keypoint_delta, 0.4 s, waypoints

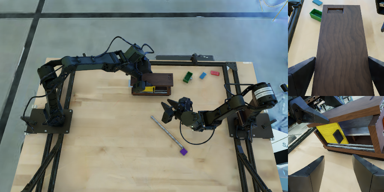R 107 927 388, -66 27 70, 73 45 52, 39. L 26 893 504, 70 71 -1, -2 1 -100, 70. Camera 1023, 0 91 42, 100 0 0

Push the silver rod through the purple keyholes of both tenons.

R500500500497497498503502502 L501510500499500514498501487
